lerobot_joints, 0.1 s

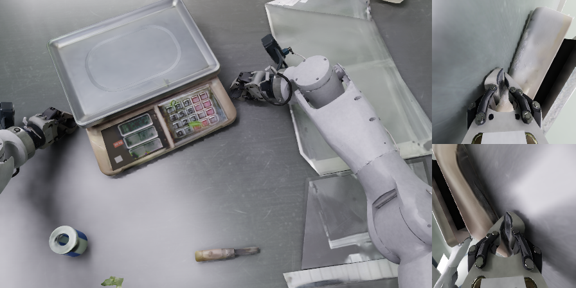R joints -21 -70 20 -37 36 19 45, 674 -86 9, 45 65 -61, -26 -56 -78, 0. L joints 171 61 -103 -59 -131 -18 -31, 642 319 10, 68 -44 -59, 49 -33 81, 0. Camera 198 15 798, 38 -5 -92, -12 -99 0
{"right_j1.pos": -20.9, "right_j2.pos": -70.1, "right_j3.pos": 20.1, "right_j4.pos": -36.9, "right_j5.pos": 36.2, "right_j6.pos": 18.9, "right_j7.pos": 45.3, "right_grip.pos": 0, "left_j1.pos": 170.9, "left_j2.pos": 61.1, "left_j3.pos": -102.8, "left_j4.pos": -58.5, "left_j5.pos": -131.4, "left_j6.pos": -18.0, "left_j7.pos": -30.5, "left_grip.pos": 0}

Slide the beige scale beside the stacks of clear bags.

{"right_j1.pos": -21.2, "right_j2.pos": -70.3, "right_j3.pos": 20.2, "right_j4.pos": -37.2, "right_j5.pos": 36.3, "right_j6.pos": 19.2, "right_j7.pos": 44.7, "right_grip.pos": 0, "left_j1.pos": 170.7, "left_j2.pos": 61.6, "left_j3.pos": -103.0, "left_j4.pos": -58.9, "left_j5.pos": -131.9, "left_j6.pos": -17.1, "left_j7.pos": -29.9, "left_grip.pos": 0}
